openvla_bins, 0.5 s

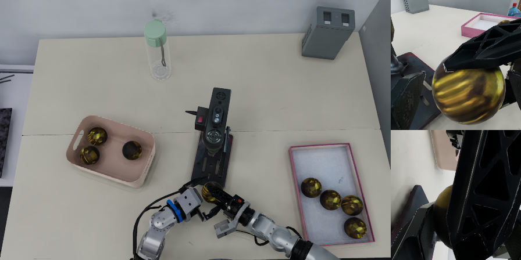R 43 173 997, -80 -50 33, -8 -45 -89, 56. L 50 171 996, 83 -41 38, 54 78 -33, 80. Camera 1079, 1 -39 -92

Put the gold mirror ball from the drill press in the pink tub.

128 128 128 128 128 128 157 127 128 129 128 128 127 155
